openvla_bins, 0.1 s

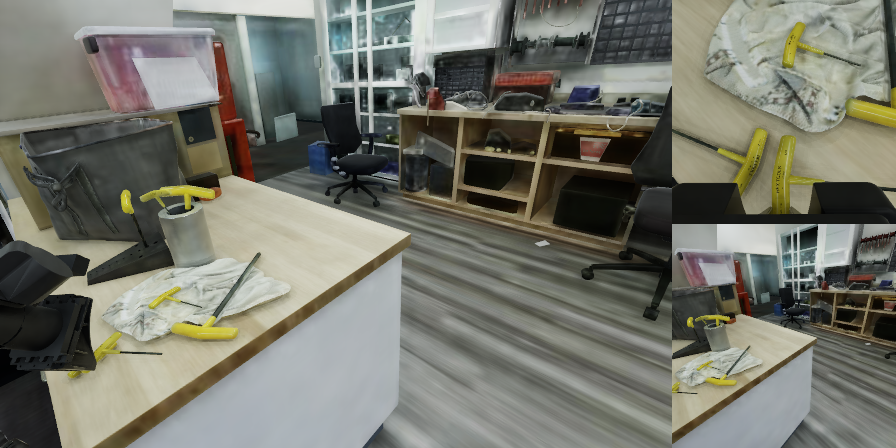R -399 225 512, 9 43 90, 99 -7 -7, 13. Camera 442, -7 -90 -44

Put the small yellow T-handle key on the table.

128 129 128 128 128 128 0
